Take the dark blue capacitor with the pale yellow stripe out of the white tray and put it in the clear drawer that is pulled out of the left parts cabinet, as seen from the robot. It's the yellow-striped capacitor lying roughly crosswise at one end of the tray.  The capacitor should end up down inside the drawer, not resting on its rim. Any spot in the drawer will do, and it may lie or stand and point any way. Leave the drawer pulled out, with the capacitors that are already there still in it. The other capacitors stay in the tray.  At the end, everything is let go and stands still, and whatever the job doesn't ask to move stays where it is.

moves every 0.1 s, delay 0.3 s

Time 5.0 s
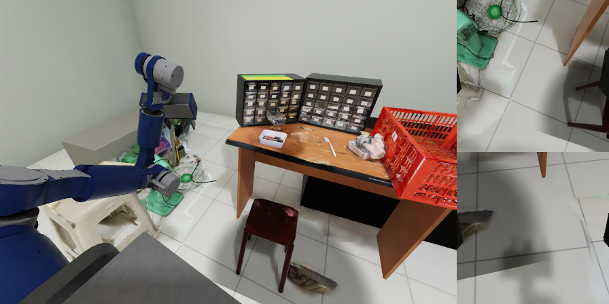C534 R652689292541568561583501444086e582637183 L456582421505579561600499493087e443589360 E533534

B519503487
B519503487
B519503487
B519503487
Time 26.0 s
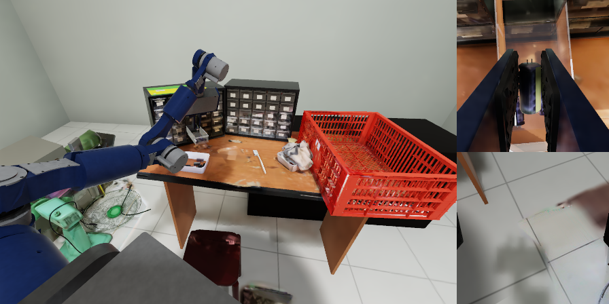C533 R653694292540568562583501445086e584643183 L464597439482589541591500541013e451574361 E533534

L501500502
hold
hold
hold
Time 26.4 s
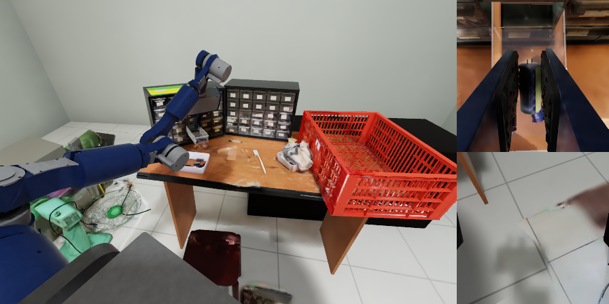C533 R653694292540568562583501445086e584643183 L465597441480589541589499545013e452573361 E533534

hold
L499505501
L498509503
L498510503
L497508503
L497508502
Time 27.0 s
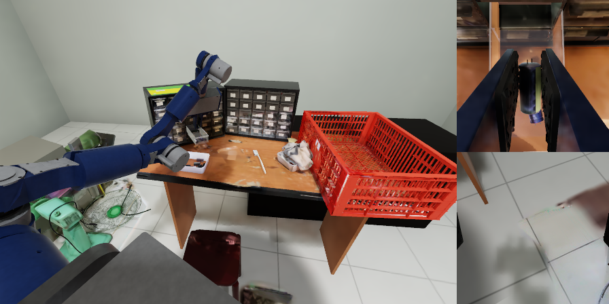C533 R653694292540568562583501445086e584643183 L465598441480589542589499545013e452573361 E533534

L498507502499500499500
L499507502
L499506502
L499504501
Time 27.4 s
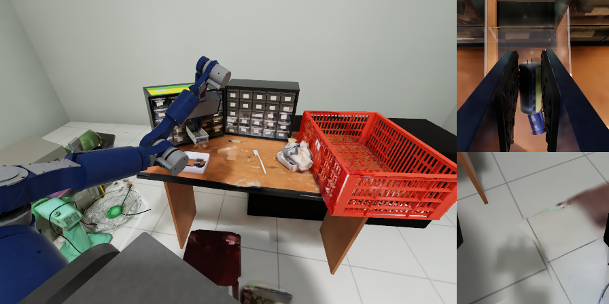C533 R653694292540568562583501445086e584643183 L464602442480589541589499545013e451576361 E533534

L499504501
L499504501
L499504501
L499504501
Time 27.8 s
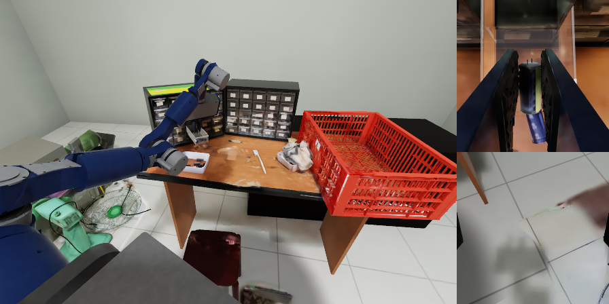C533 R653694292540568562583501445086e584643183 L464604443480589541589499545013e451576361 E533534

L500504501
L500504501
L499504501
L499504501
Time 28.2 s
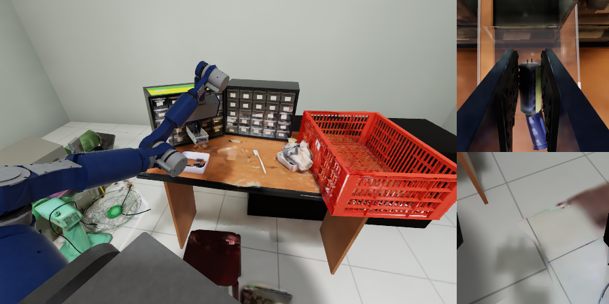C533 R653694292540568562583501445086e584643183 L463605443480589541589499545013e450577361 E533534

L499504501
L500504501
L499505500
L499504500
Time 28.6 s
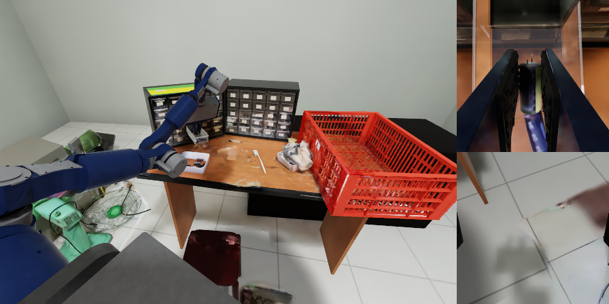C533 R653694292540568562583501445086e584643183 L463607444480589541589499545013e450578361 E533534

hold
hold
hold
hold
